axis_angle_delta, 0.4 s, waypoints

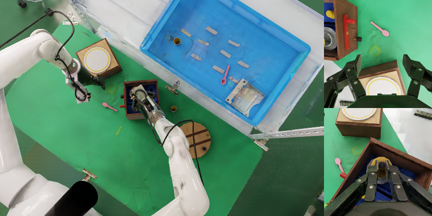R 501 127 158, 25 66 -71, 94 -35 1, 14. L 396 274 187, 0 -21 -98, -71 69 -15, 78. Camera 329 -141 1539, 13 10 -99, 60 -80 0

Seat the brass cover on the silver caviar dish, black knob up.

right position: -0.1 0.2 -0.7; rotation: 0.60 -0.61 0.51 0.1; gripper: 0.0
left position: 0.0 0.0 0.0; rotation: -0.64 0.23 -0.74 0.1
